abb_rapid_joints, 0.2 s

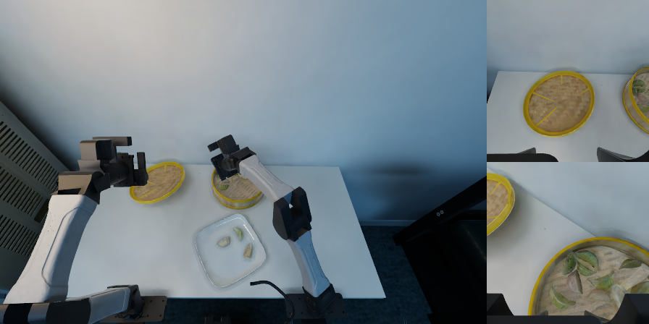R joints 33 134 126 -45 -1 -1, 470 12 129, 48 34 -81, 57 -82 -1, 44. L joints 1 75 83 -50 0 0, 337 303 299, 75 1 -67, 2 -100 1, 74. Camera -78 -30 893, 63 -4 -77, -2 -100 3
T_ROB_R: MoveAbsJ [33.2,134.5,125.7,-45.1,-1.3,-0.7], vmax, fine, tool0;
T_ROB_R: g_MoveTo 43.8;
T_ROB_L: MoveAbsJ [0.9,75.0,83.3,-50.2,0.5,-0.4], vmax, fine, tool0;
T_ROB_L: g_MoveTo 73.7;

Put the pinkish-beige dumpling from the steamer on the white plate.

T_ROB_R: MoveAbsJ [32.0,137.5,129.6,-48.2,-2.1,-4.7], vmax, fine, tool0;
T_ROB_R: g_MoveTo 43.6;
